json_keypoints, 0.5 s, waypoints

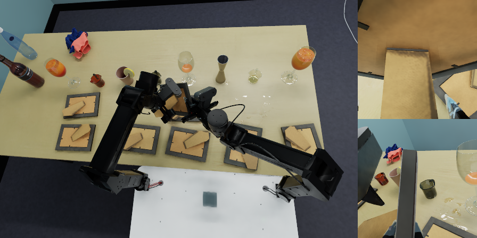R 315 88 236, 73 67 -14, 57 -70 -43, 13. L 309 182 192, 29 -23 -93, -79 -61 -10, 82. Camera -14 11 943, 33 14 -93, 5 -99 -13
{"right": {"points": [227.7, 7.1, 252.2, 305.9, 99.2, 242.8, 324.5, 76.1, 228.6]}, "left": {"points": [274.3, 209.7, 303.2, 269.4, 151.2, 186.8, 349.5, 213.4, 196.8]}}

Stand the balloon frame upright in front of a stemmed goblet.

{"right": {"points": [219.8, -11.4, 257.4, 309.6, 66.9, 240.3, 318.9, 51.8, 231.1]}, "left": {"points": [264.6, 217.4, 332.1, 259.7, 158.1, 216.2, 339.3, 220.4, 225.3]}}
